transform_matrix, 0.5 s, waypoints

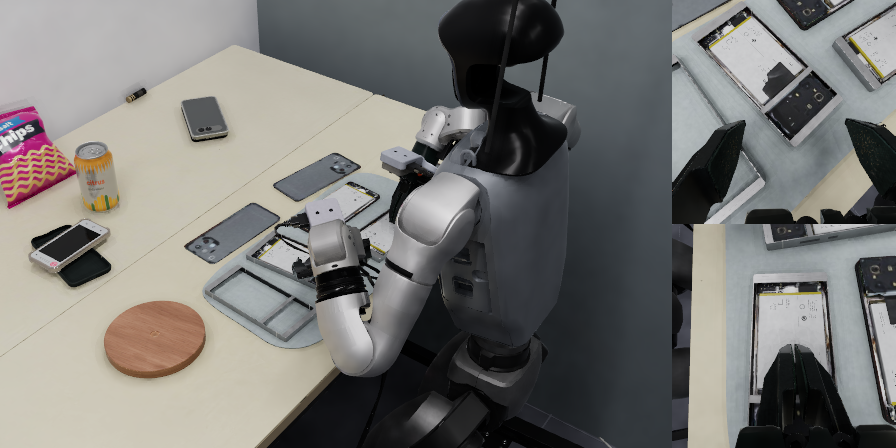R 218 -106 32, 4 67 -74, 100 -9 -2, 2. L 213 86 52, 49 -44 -76, -62 -78 5, 81. Camera -410 882 910, 48 -63 -61, -79 -61 0
right matrix: 0.081 0.996 0.043 0.218 0.738 -0.089 0.668 -0.106 0.670 -0.022 -0.742 0.032; gripper: 0.002
left matrix: 0.614 -0.621 0.487 0.213 -0.446 -0.782 -0.436 0.086 0.651 0.050 -0.757 0.052; gripper: 0.081

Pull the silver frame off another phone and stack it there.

right matrix: 0.081 0.996 0.043 0.218 0.739 -0.089 0.668 -0.106 0.669 -0.022 -0.743 0.032; gripper: 0.001
left matrix: 0.160 -0.980 0.115 0.221 -0.698 -0.195 -0.689 -0.006 0.698 0.030 -0.716 0.049; gripper: 0.082
